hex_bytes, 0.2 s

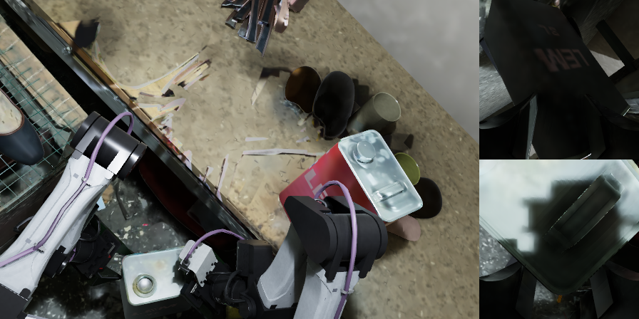R 340 1027 198, -45 84 30, 49 -5 87, 53. L 188 1069 245, 72 69 13, 42 -57 71, 51. Camera 870, 36 84 42, 92 -39 0

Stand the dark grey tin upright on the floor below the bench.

7C07EE8337F87FA8057198237C68318067F380D741
